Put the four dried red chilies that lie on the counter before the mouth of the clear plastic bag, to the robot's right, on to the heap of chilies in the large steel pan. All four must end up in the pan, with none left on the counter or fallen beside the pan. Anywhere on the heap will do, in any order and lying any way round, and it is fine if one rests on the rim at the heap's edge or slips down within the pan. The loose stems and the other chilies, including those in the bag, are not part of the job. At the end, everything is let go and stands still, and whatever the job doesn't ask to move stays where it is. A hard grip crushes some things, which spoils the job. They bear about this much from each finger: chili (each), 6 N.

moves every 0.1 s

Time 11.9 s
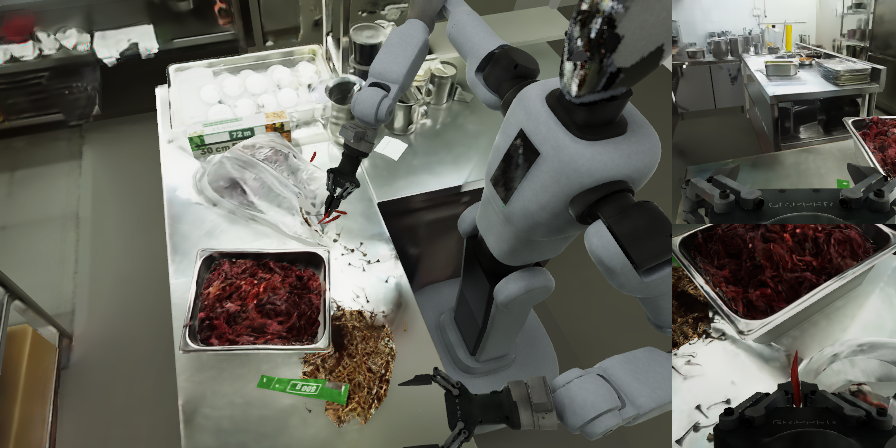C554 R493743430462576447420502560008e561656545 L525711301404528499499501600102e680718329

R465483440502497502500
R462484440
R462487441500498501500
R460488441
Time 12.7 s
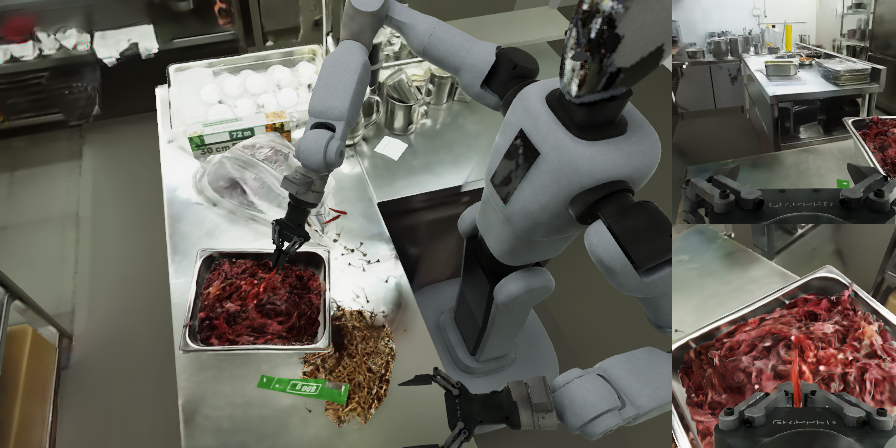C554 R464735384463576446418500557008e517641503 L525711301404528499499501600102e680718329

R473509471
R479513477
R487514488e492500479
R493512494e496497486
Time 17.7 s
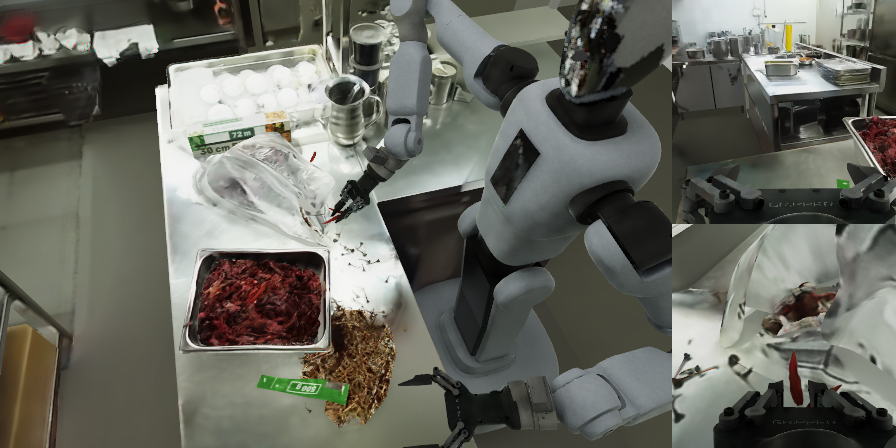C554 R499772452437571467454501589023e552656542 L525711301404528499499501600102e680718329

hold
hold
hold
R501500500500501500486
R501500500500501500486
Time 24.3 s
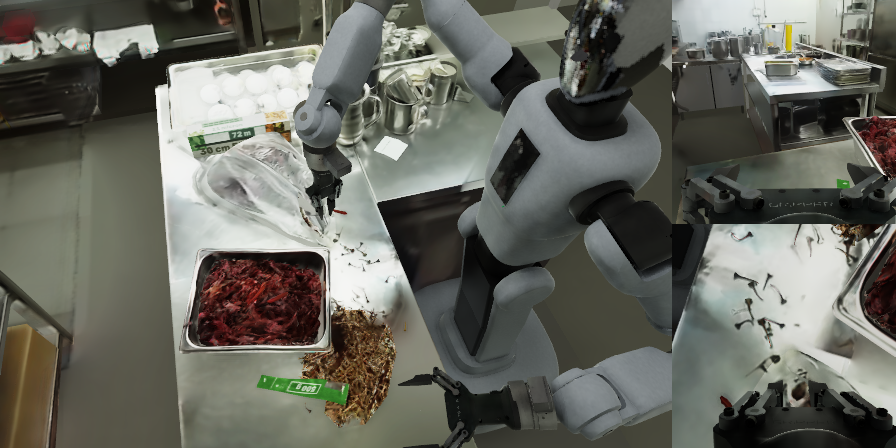C554 R495744434503600494421499439024e529609495 L525711301404528499499501600102e680718329

R519506531508473506500e511489505
R520508534508474507500e512491510
R521510534506474507500
R521514533505477506500
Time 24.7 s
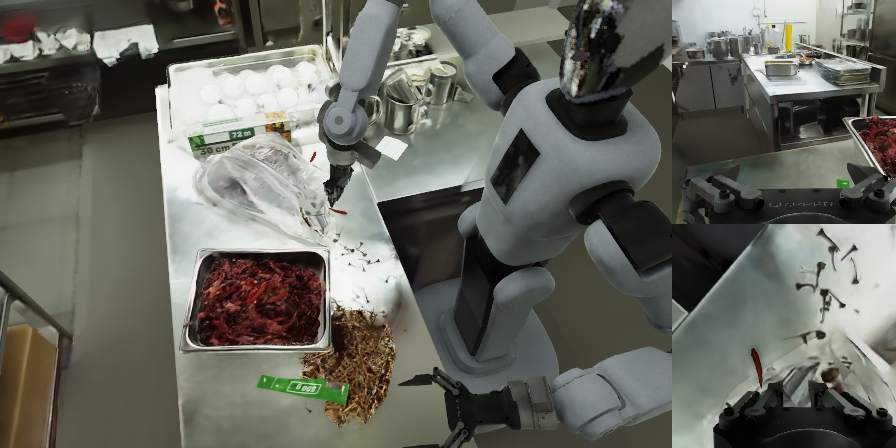C554 R501748448491600504451499413024e533605497 L525711301404528499499501600102e680718329

R519518532504480506500
R515523524502486504500
R511526518501492502500
R505521510501496500500
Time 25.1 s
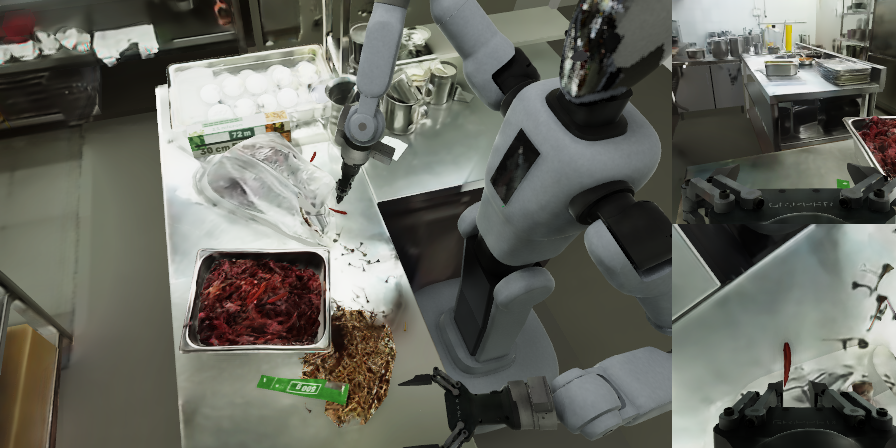C554 R505756457484599504468499405024e533606499 L525711301404528499499501600102e680718329

R504515505
R500507501e495508503
R500502501e499505504
hold
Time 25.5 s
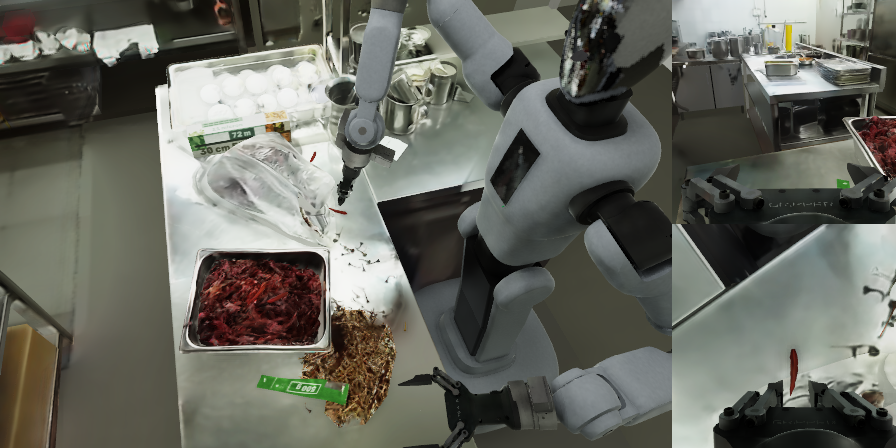C554 R505759458484599505469499405024e531609500 L525711301404528499499501600102e680718329

hold
hold
R500504499
R500507499
R500515499
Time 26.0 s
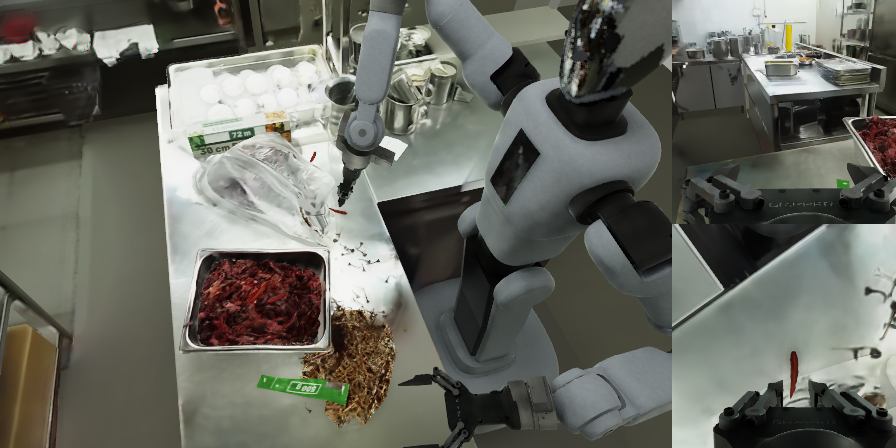C554 R505761458484599505468499405024e529611499 L525711301404528499499501600102e680718329

R500520499500499501500
R500521500
R500520500
R497516500
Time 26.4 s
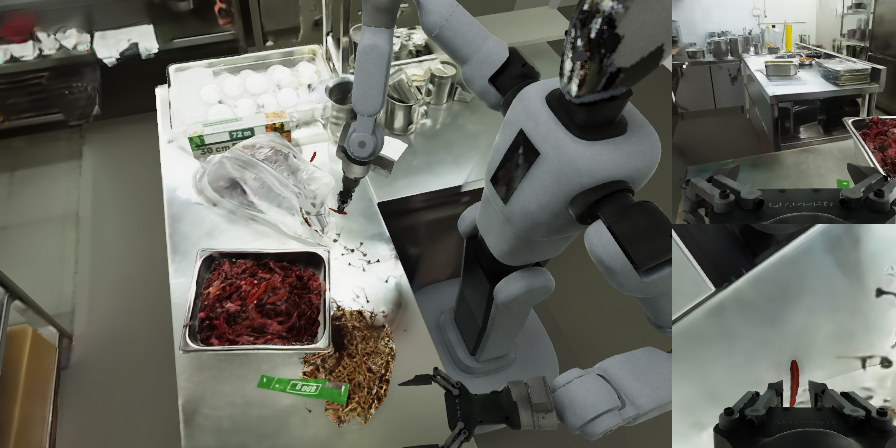C554 R505769458484599505469499405024e524616497 L525711301404528499499501600102e680718329

R498513500
R498509500
R499506500
R499502500
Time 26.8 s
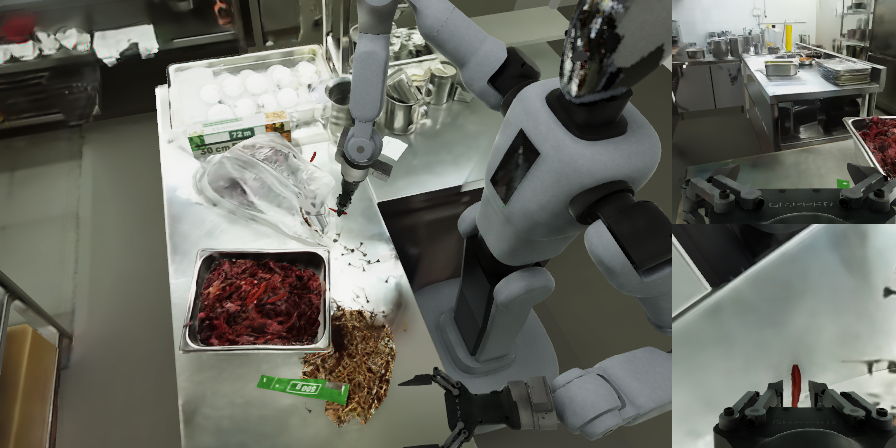C554 R505772458484599505469499405024e522619496 L525711301404528499499501600102e680718329

hold
hold
hold
R499501499501500500484
R499500499501500500484
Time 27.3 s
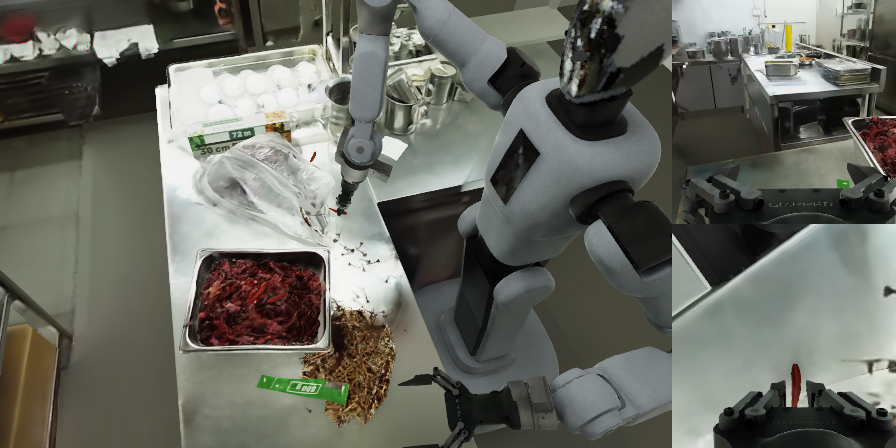C554 R504772458484599505469500405014e522619495 L525711301404528499499501600102e680718329

R500500499500500500489
hold
R501493500
R502487500
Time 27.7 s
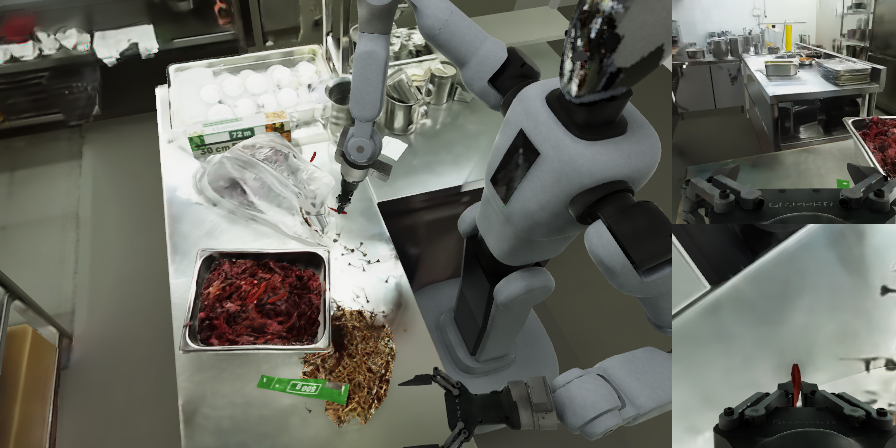C554 R504771458483598505469500405008e523617495 L525711301404528499499501600102e680718329

R501476493500499500500
R500467486500498501500
R495471482500497502500
R494481483500497501500
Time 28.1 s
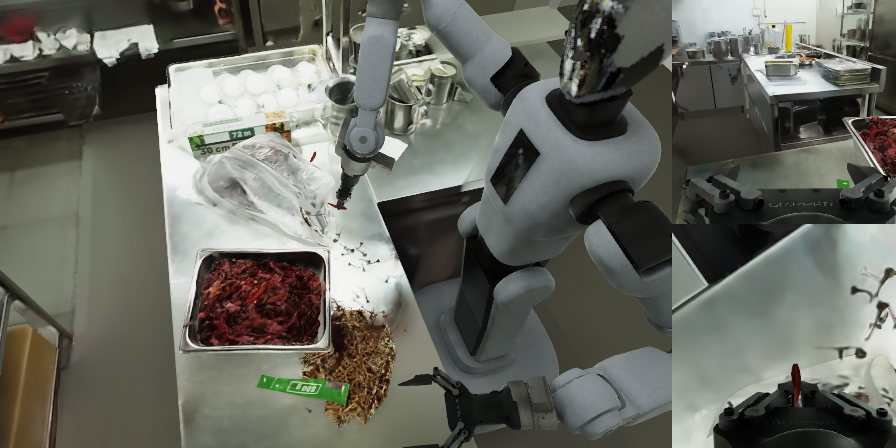C554 R503760453482598505471499404008e528611495 L525711301404528499499501600102e680718329

R497492490
R498497496
hold
hold
R498495496501499500500
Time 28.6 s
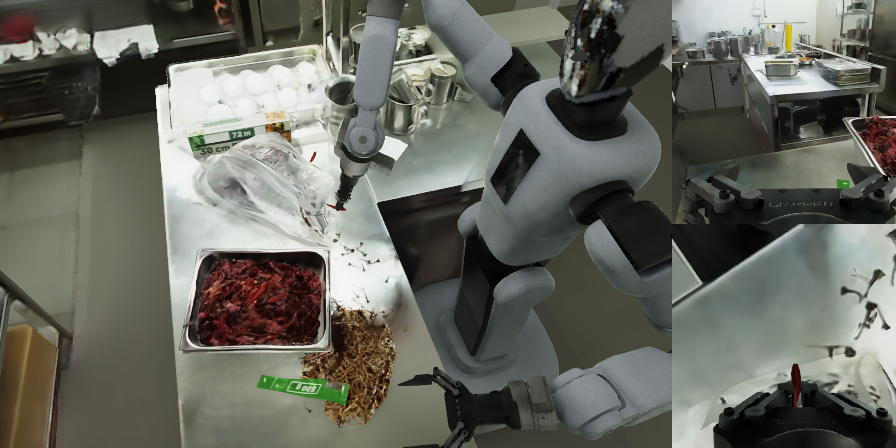C554 R503759451482598504472499404008e528610495 L525711301404528499499501600102e680718329

R496491492
R490485481500496502500
R486481473501494503500
R479477460501491504500
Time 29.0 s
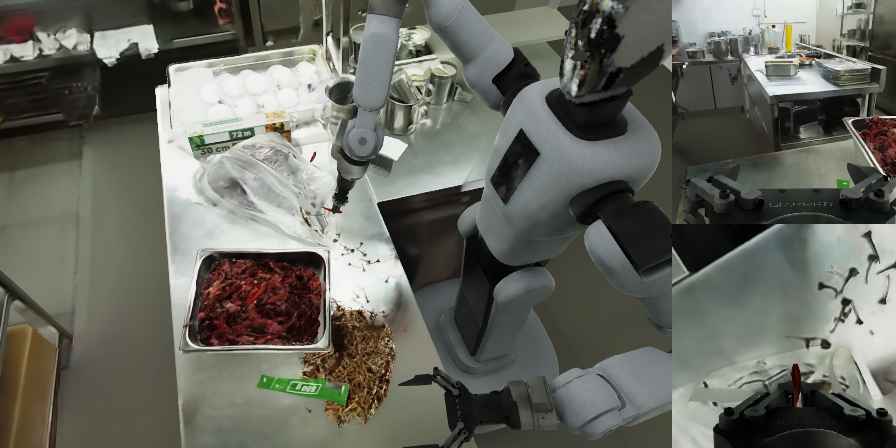C554 R499753443480598505479501402008e528606489 L525711301404528499499501600102e680718329

R474474452501489505500
R471474447500488506500
R471475444500487507500e495499475
R470478444500487507500e492504477
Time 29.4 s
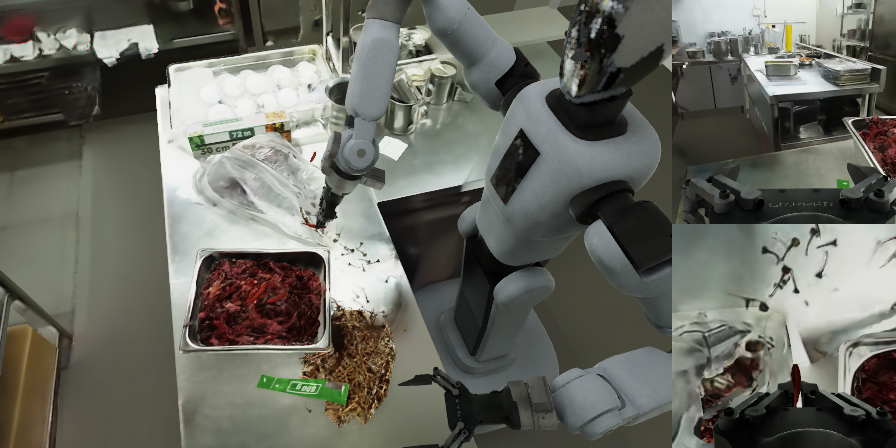C554 R488742421471596502497501400008e527604477 L525711301404528499499501600102e680718329

R472481442499487506500
R471482443500487506500
R470484442500487506500e487514477
R471488445499489505500e483522483
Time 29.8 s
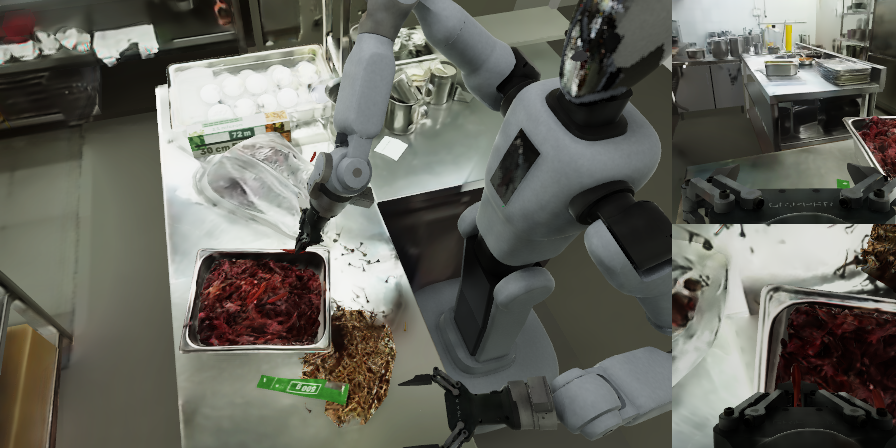C554 R476736398463593495516501401008e523607467 L525711301404528499499501600102e680718329

R475492447498492504500
R478496454499494503500
R480500460499495503500e485526485
R484506470499496502500e482531494
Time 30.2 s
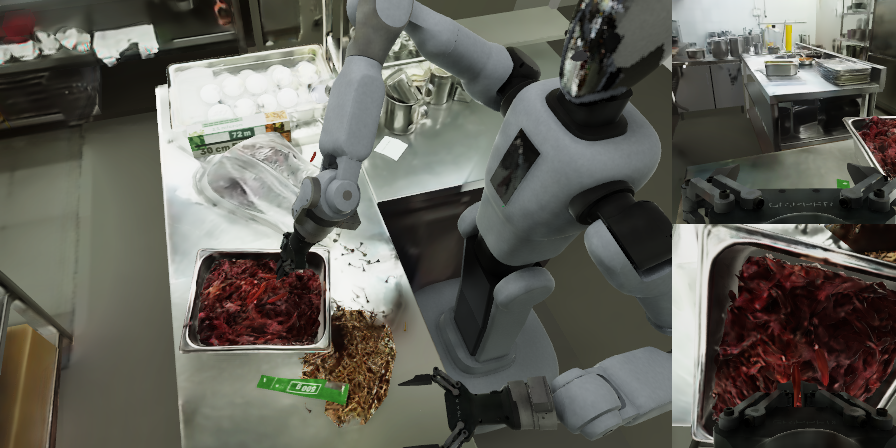C554 R467734381459591491525501403008e518615459 L525711301404528499499501600102e680718329

R491512476
R494511487
R497509494e490520503
R499505498e492516508
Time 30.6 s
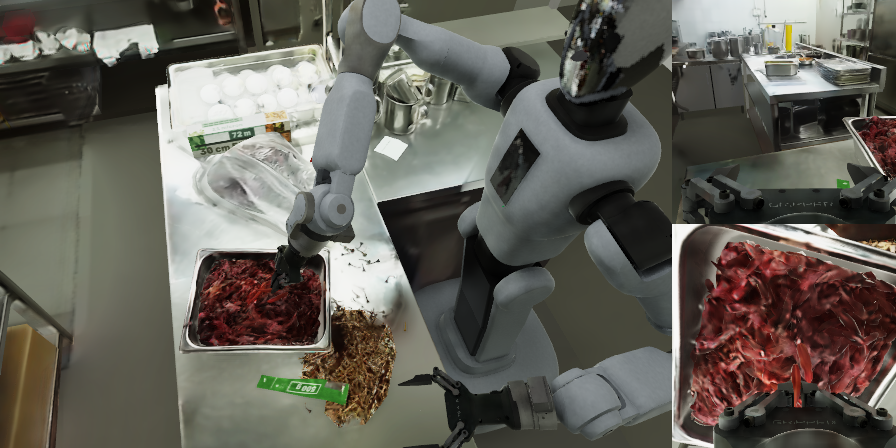C554 R465738376459591490526501403008e514623457 L525711301404528499499501600102e680718329

R501503499
hold
hold
hold
hold
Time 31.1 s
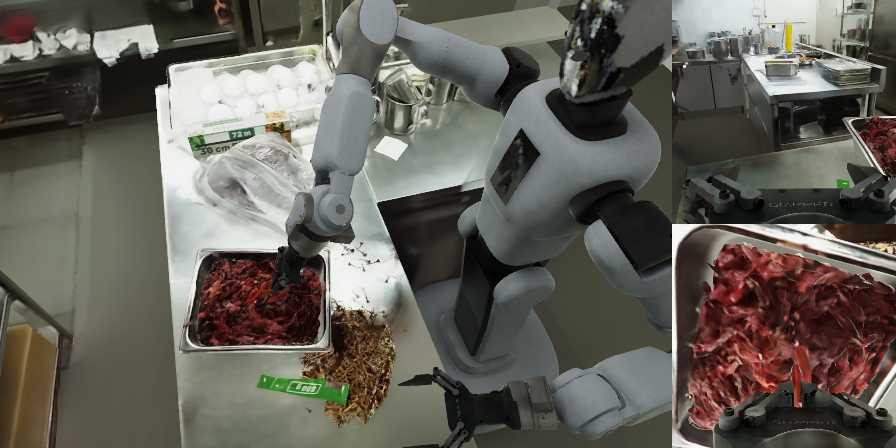C554 R465738376460591490526500403008e513624458 L525711301404528499499501600102e680718329

R500500501500499500516
R500500500500499500516
R501500500500500500512
Re494514509
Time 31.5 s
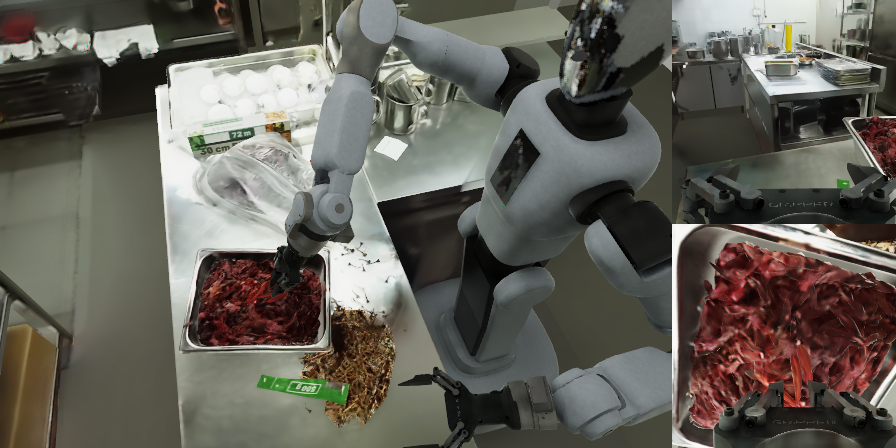C554 R465738376460591490526500403023e513625458 L525711301404528499499501600102e680718329

R501494502e494514514
R503490504
R502483520500505500500
R503481535500510499500
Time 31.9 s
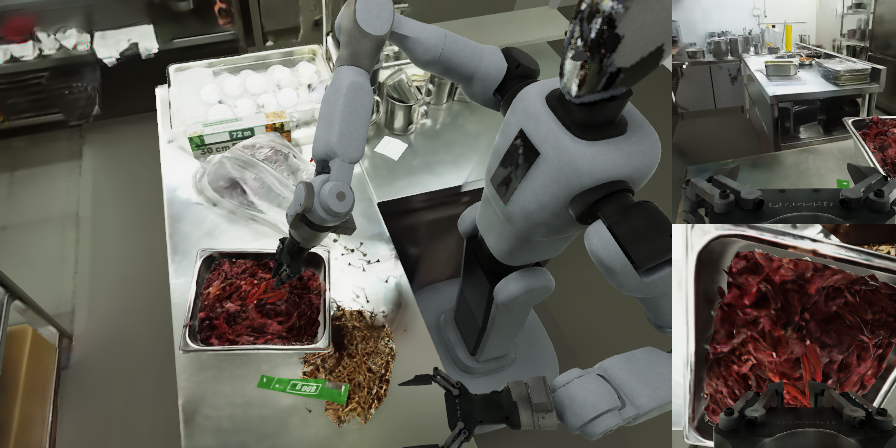C554 R466734382460591491521500402023e513626466 L525711301404528499499501600102e680718329

R505484552501516498500e503498541
R507488563501521498500e504501546
R509495566500524496500
R509497568500526496500
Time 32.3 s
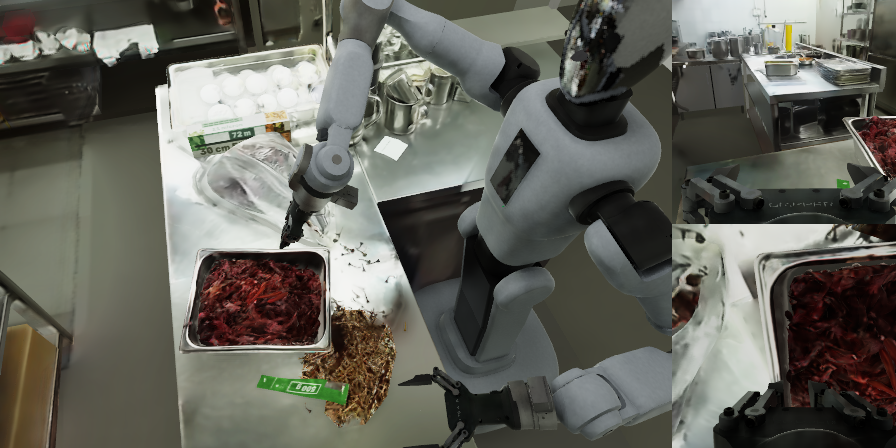C554 R469730407465593504488500401023e515625483 L525711301404528499499501600102e680718329

R507499568499528496500
R508500566499529496500
R507500563499529496500e515497534
R508501561498529496500e517496532
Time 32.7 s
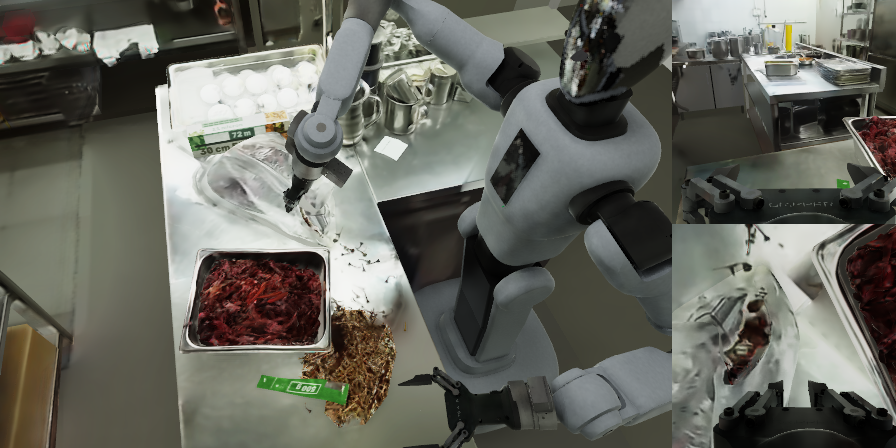C554 R473731433475596515448500415023e521624498 L525711301404528499499501600102e680718329

R506501561498530497500
R507503561498530496500
R507504559497529496500
R506504560496530497500e525502536
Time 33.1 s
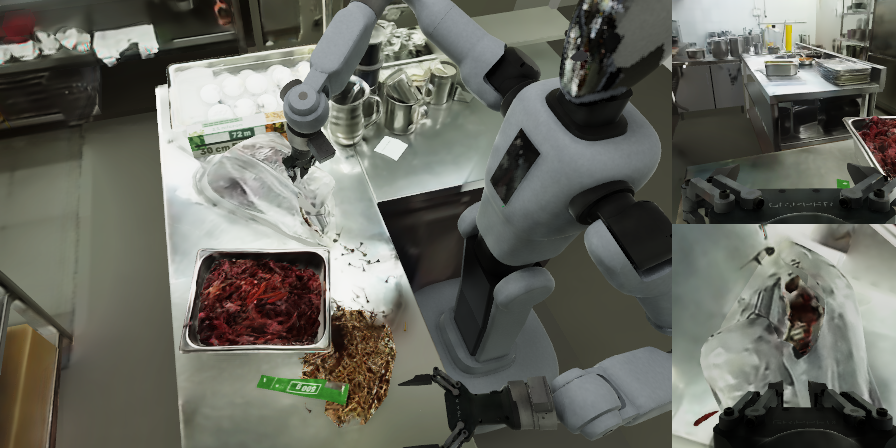C554 R476733457488598518416500445023e529627513 L525711301404528499499501600102e680718329

R507505561496530498500e528501535
R506505564497530499500
R508510565496530499500
R509513566495530499500
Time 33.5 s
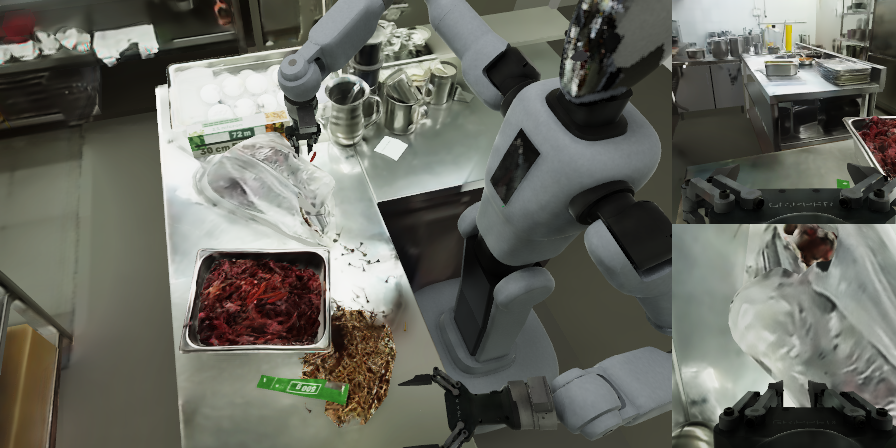C554 R479736483497599515401499486023e541630528 L525711301404528499499501600102e680718329

R510519565495528499500e534517533
R509523564496526500500e532517528
R507529555497520500500
R506534543497516500500
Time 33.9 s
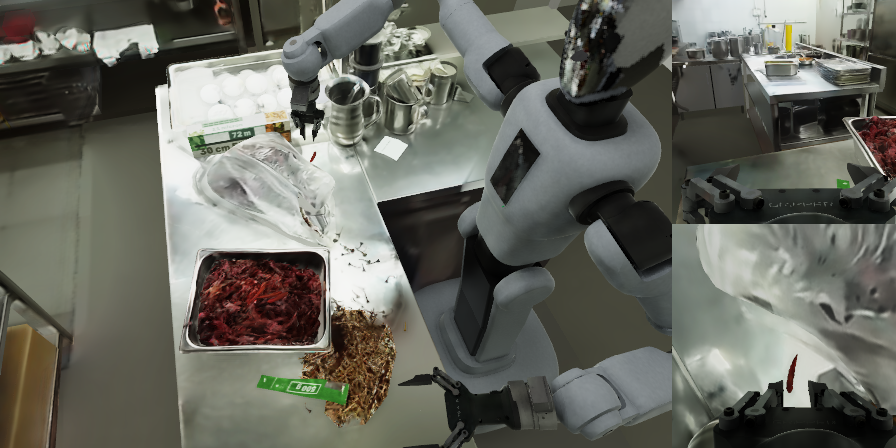C554 R482746506501600510402499519023e552638539 L525711301404528499499501600102e680718329

R506534528498511499500
R505532518499507499500
R503523509e496501498
R503515505e495497496
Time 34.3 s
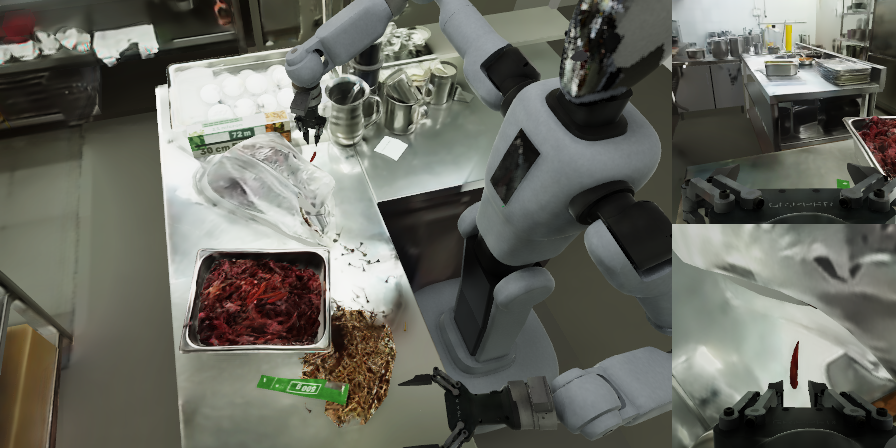C554 R483757512502600507404500528023e553642541 L525711301404528499499501600102e680718329

R501506503
R501501501
R500500501
hold
R501503501
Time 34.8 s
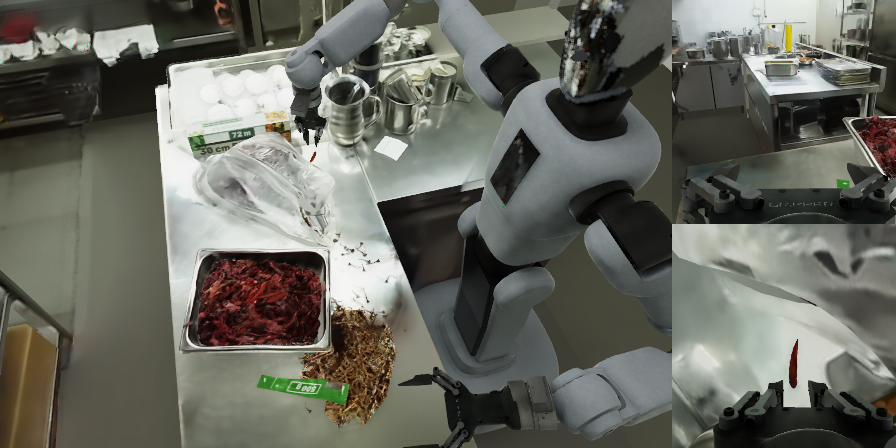C554 R483759512502600508404500528023e552642540 L525711301404528499499501600102e680718329

R501507501
R501515502500501500500
R501520503
R503521504e488498493
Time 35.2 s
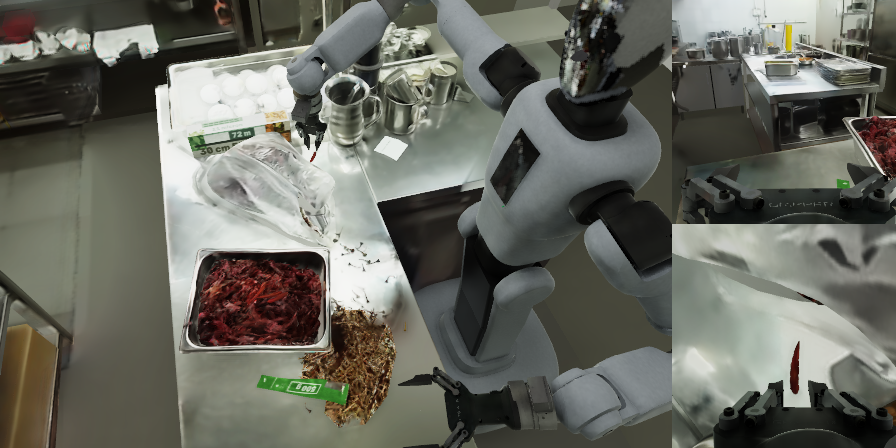C554 R483764513502600508404500529023e551643540 L525711301404528499499501600102e680718329

R502520503501501499500e487496491
R501516505
R501513503
R500508501
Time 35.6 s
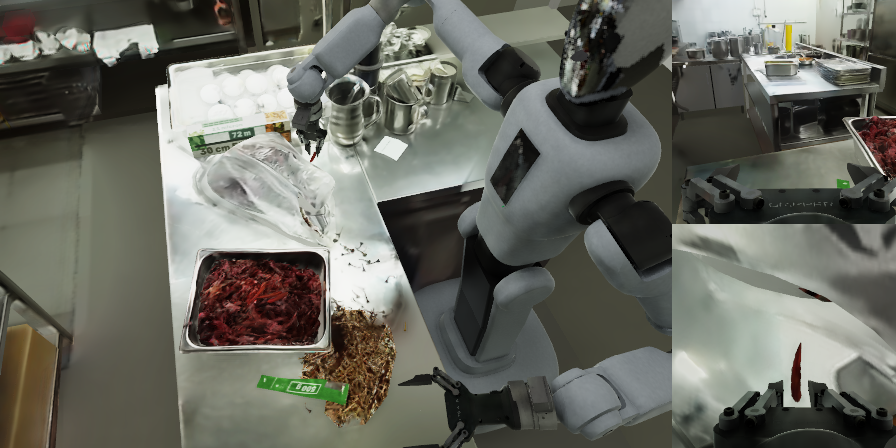C554 R484771514503600509405500530023e546643537 L525711301404528499499501600102e680718329

R500505500
R500502500e495494495
Re496493496
hold
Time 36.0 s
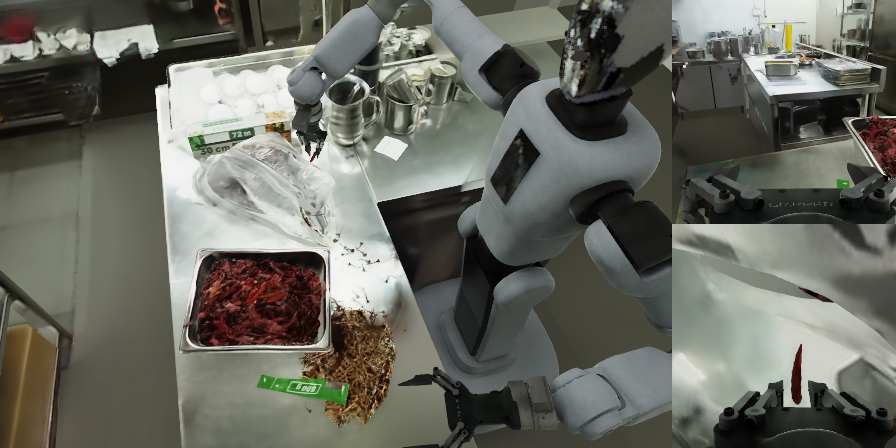C554 R484772514503600509405500530023e545641536 L525711301404528499499501600102e680718329

hold
hold
hold
hold
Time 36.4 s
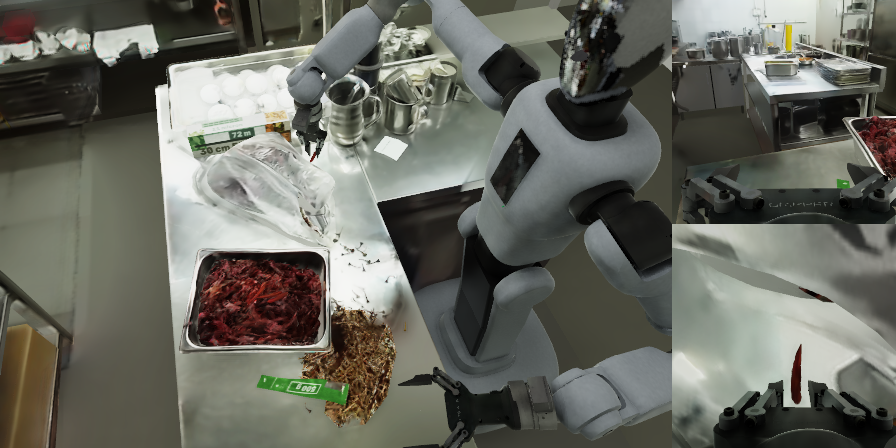C554 R483772514503600509405500530023e545641535 L525711301404528499499501600102e680718329

R500501500500500500485
R500501500500500500485
R500500500500500500490
hold
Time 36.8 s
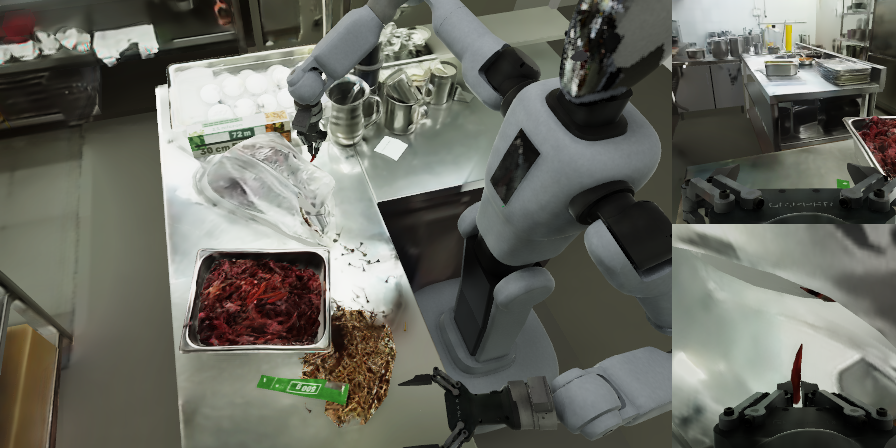C554 R484773514503600509405500530009e545641535 L525711301404528499499501600102e680718329

R499493500e497487494
R499487499e498482493
R498473496
R500463492499498500500
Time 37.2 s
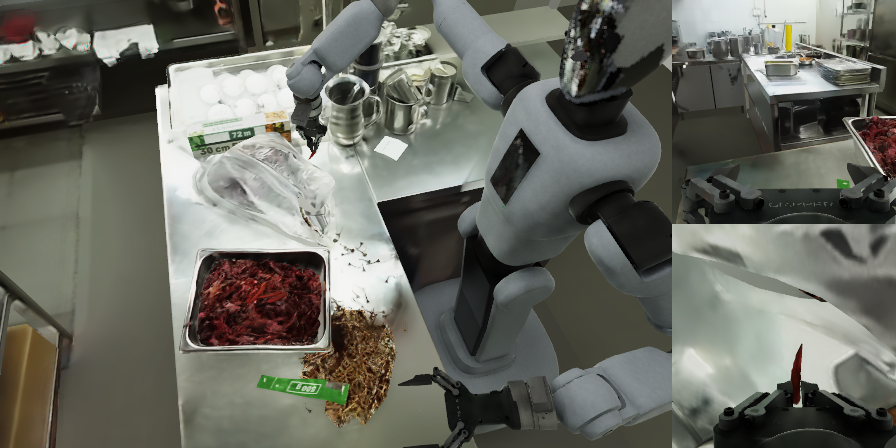C554 R484765513503600508405501530009e545635534 L525711301404528499499501600102e680718329

R498467489
R499477489499499501500e503479493
R502490494e499483493
R500496500
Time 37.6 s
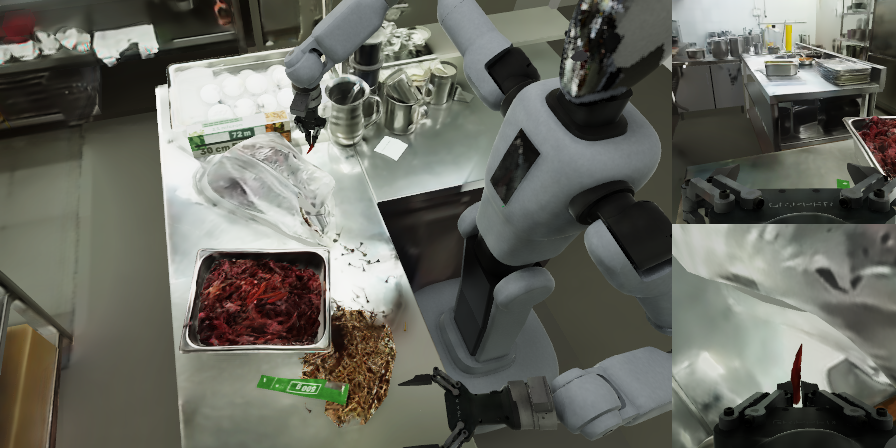C554 R483757510502600507404500529009e547629533 L525711301404528499499501600102e680718329

R502500501
hold
hold
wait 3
R500494495500499500500
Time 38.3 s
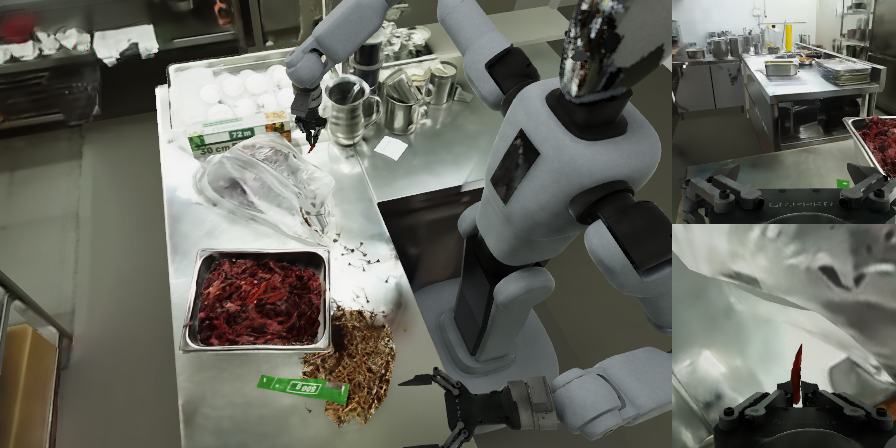C554 R483757510502600507404500528009e548628533 L525711301404528499499501600102e680718329

R500488490500498500500
R500478478499497501500
R500472469498496501500e500473485
R499468453496494501500e495467478
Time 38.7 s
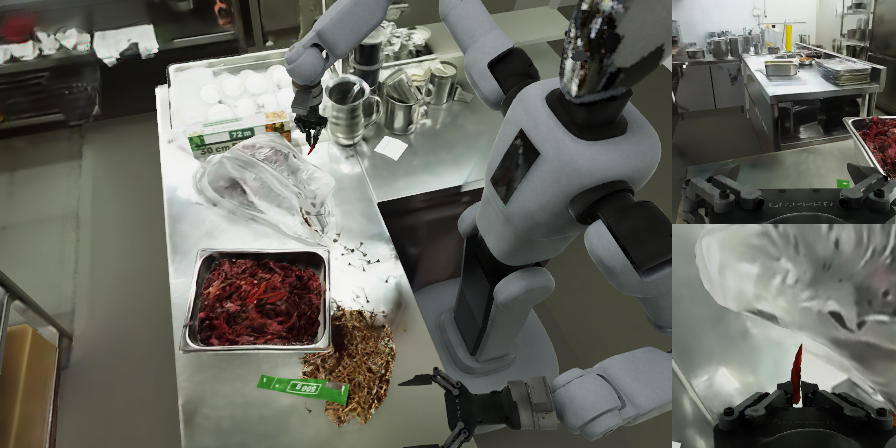C554 R484748499501600504403500524009e547622529 L525711301404528499499501600102e680718329

R499467447497493501500
R499472438496492501500
R498476434495491501500
R497481433495491501500e482478466
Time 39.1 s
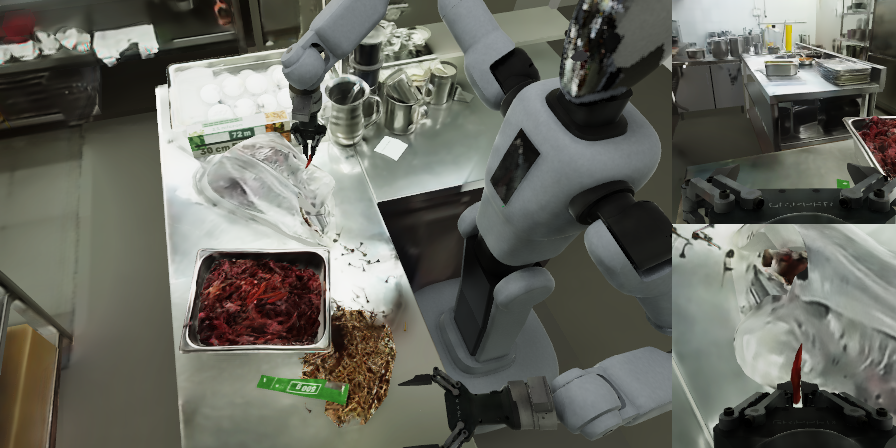C554 R483736473500600497401500513009e543614520 L525711301404528499499501600102e680718329

R496484433495491501500e480477460
R493487434496490501500
R493490433495490500500
R490491431495490500500
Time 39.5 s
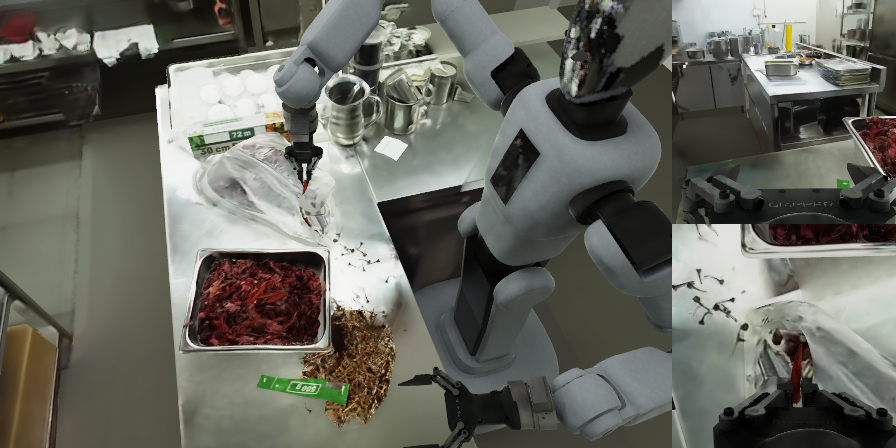C554 R481731445500599490400500499009e535608505 L525711301404528499499501600102e680718329

R490492431494491500500e478493454
R488495431494491500500e479495451
R485497434496491501500
R486499432495492500500
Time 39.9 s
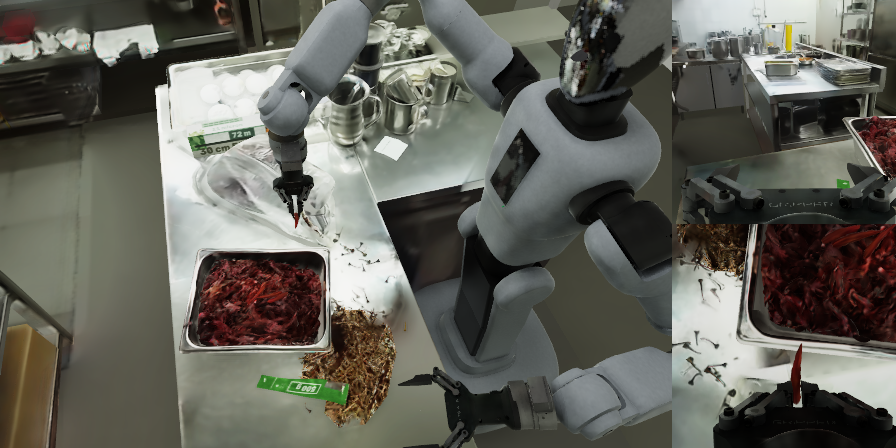C554 R477729420502599483401500487009e527608488 L525711301404528499499501600102e680718329

R485500431495493499500
R484504434496493499500
R482506435496494500500
R484510445497496500500
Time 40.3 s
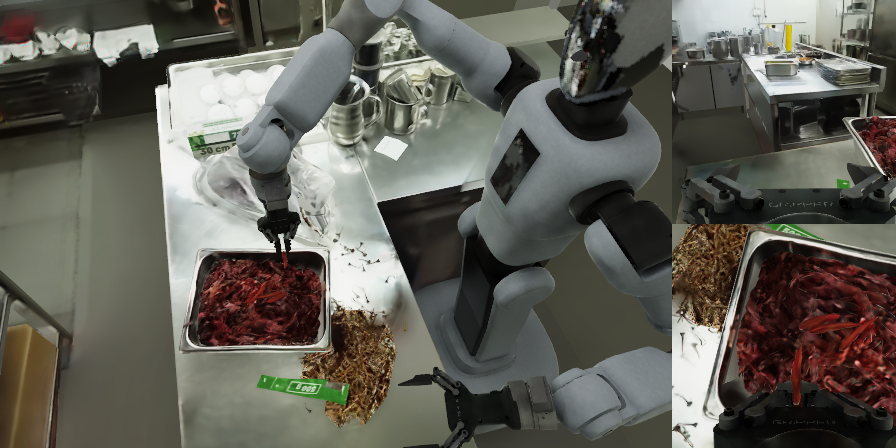C554 R472731393505597477403500477009e518615469 L525711301404528499499501600102e680718329

R485512453497497500500
R488515465498498499500e486529478
R491517474498498499500e487529485
R494515485
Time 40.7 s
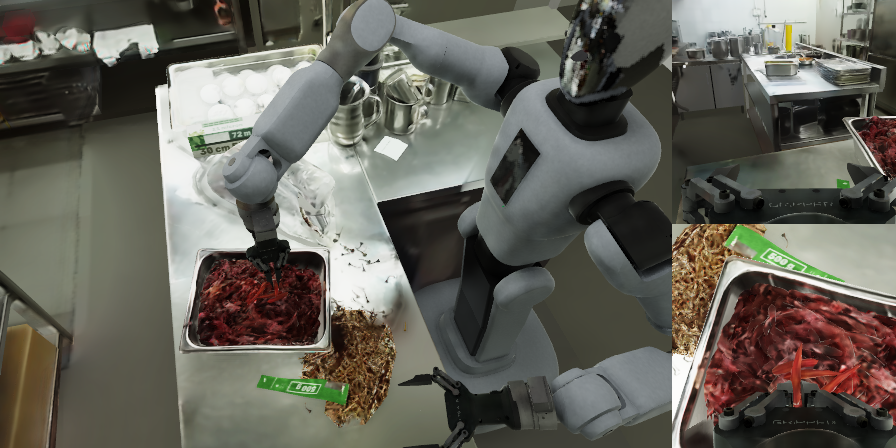C554 R467737377507596475404500473009e513626458 L525711301404528499499501600102e680718329

R497512494
R498506498
R499502499
hold
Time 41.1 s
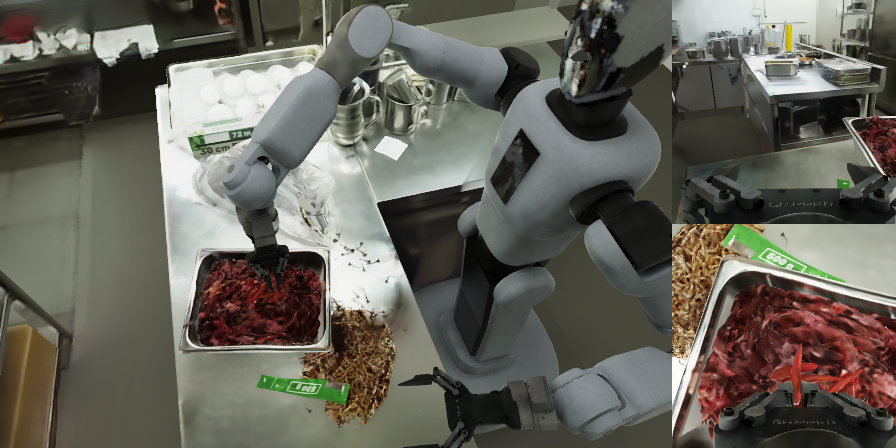C554 R467740376508596474404500473009e512628457 L525711301404528499499501600102e680718329

hold
hold
hold
hold
R500500500500500500515
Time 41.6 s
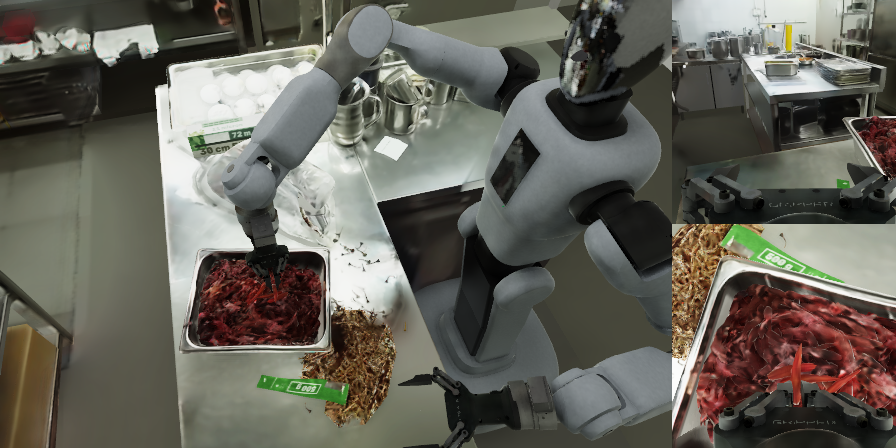C554 R467740376507596474404500473010e512628457 L525711301404528499499501600102e680718329

R500500500500500500516
R500500500500500500511
hold
R500495500e498503507
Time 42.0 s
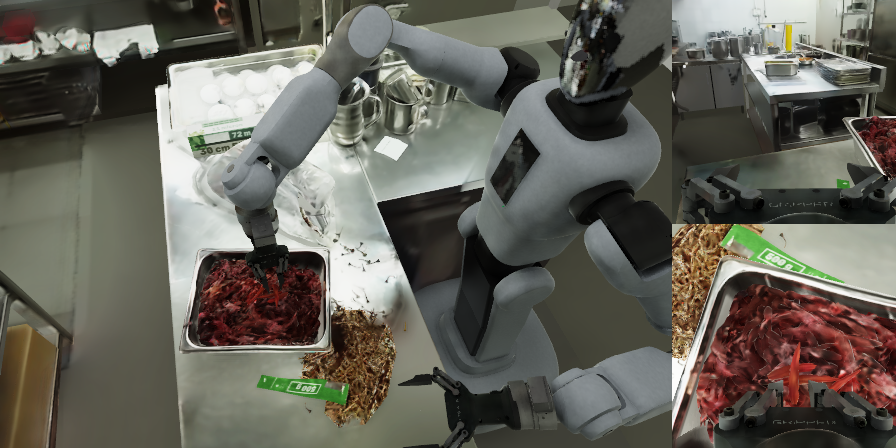C554 R466739376507596475404500473023e512628458 L525711301404528499499501600102e680718329

R500490501e499501508
R503478503
R503469506
R504462511
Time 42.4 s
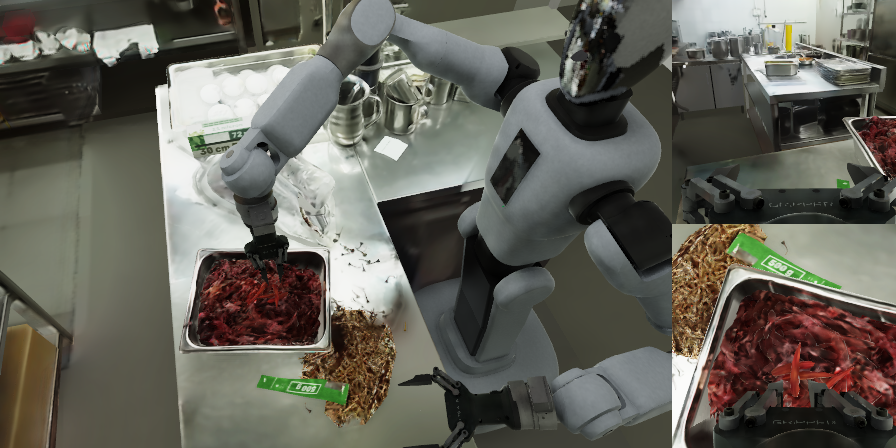C554 R467730378507596474404500473023e513624461 L525711301404528499499501600102e680718329

R507462516
R508469517
R509477515
R508486512
